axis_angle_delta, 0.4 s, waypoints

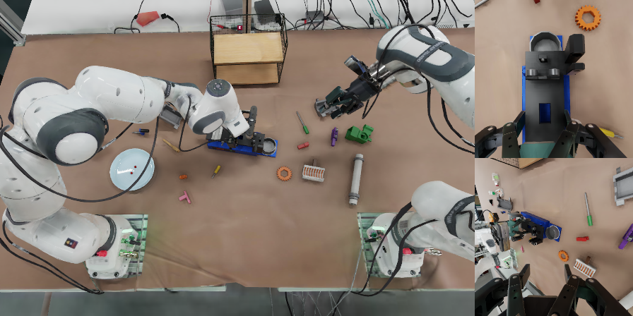R 383 -266 253, -20 60 -78, 1 -79 -61, 60. L 384 53 62, -1 -14 -99, -98 18 -2, 64. Camera -57 34 1055, 33 2 -94, -1 -100 -2

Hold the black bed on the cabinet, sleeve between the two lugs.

right position: 0.0 0.1 0.0; rotation: 0.32 -0.21 -0.93 0.4; gripper: 6.0
left position: -0.1 -0.2 -0.7; rotation: -0.89 0.36 -0.26 0.2; gripper: 2.4
